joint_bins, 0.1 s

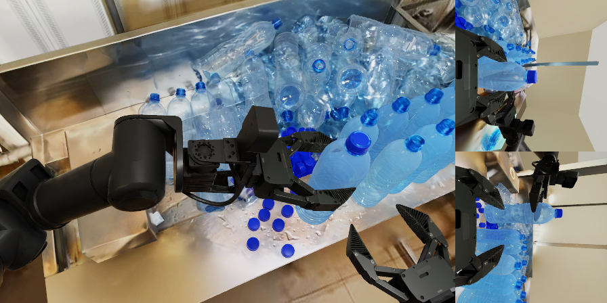R joints -30 -82 67 -121 -59 -26 -2, 457 -156 254, 71 70 -8, 70 -72 1, 95. L joints -40 38 -40 -126 59 40 -1, 472 -96 330, 46 -87 -20, -88 -47 1, 72. Camera 172 2 797, 47 19 -86, 38 -93 0

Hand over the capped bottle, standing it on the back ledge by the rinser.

129 126 129 128 128 125 129 254 131 131 130 125 128 127 130 86
